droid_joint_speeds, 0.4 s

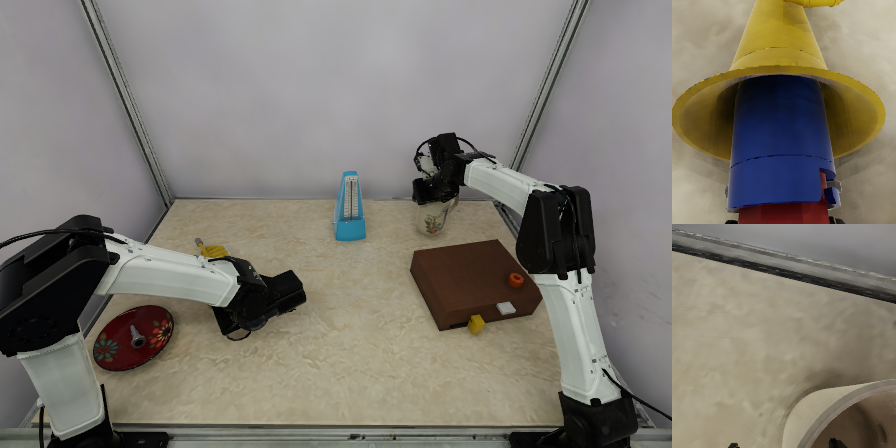R joints 15 136 125 -39 2 -1, 598 -242 123, 63 14 -77, 25 -97 3, 38. L joints -55 104 59 -48 -47 -89, 269 231 53, 58 44 -69, 57 -82 -5, 34. Camera -170 7 659, 77 0 -64, 0 -100 0

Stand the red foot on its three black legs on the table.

[0.00, -0.05, 0.10, -0.14, 0.00, 0.00, 0.58, -0.45, 0.21, 0.51, -0.86, 0.23, -0.50, 1.00]
